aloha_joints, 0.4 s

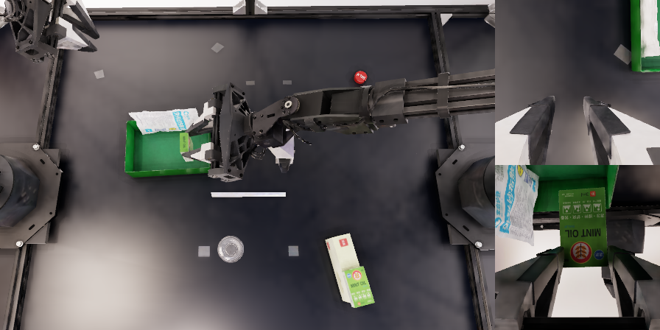R joints -11 19 16 -92 -8 -92, 71 99 111, 0 81 -58, -100 2 3, 33. L joints 65 -17 33 -25 64 74, 236 265 174, 0 -43 -90, -100 0 0, 21. Camera -131 -4 693, 27 1 -96, 0 -100 -1
[1.128, -0.288, 0.584, -0.441, 1.121, 1.292, 0.35, -0.191, 0.336, 0.285, -1.613, -0.145, -1.606, 0.54]

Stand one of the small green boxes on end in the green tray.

[1.128, -0.288, 0.584, -0.441, 1.121, 1.292, 0.36, -0.221, 0.378, 0.213, -1.751, -0.210, -1.552, 0.43]
